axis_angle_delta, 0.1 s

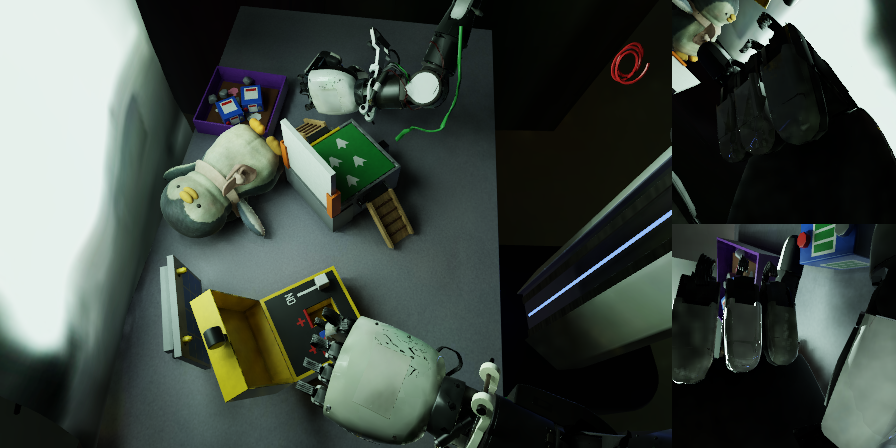R 479 -289 41, 8 -61 -79, -99 -16 1, 53, tips 40 111 71, 44 33 77, 24 75 5, 38 73 -10, 51 70 -25. L 438 283 189, 7 -74 -67, 93 -19 32, 35, tips 34 -99 76, 37 -39 78, 22 -73 12, 37 -72 -1, 51 -71 -14. Camera 461 380 678, 1 -46 -89, -100 -2 0

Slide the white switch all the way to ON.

right position: 0.0 -0.1 0.0; rotation: 0.99 0.11 -0.01 2.2; gripper: 6.1; thumb: 0.0 0.0 0.0; index: 0.0 0.0 0.0; little: 0.0 0.0 0.0
left position: 0.0 0.0 0.0; rotation: -0.77 0.13 0.62 0.1; gripper: 4.1; thumb: 0.0 0.0 0.0; index: 0.0 0.0 0.0
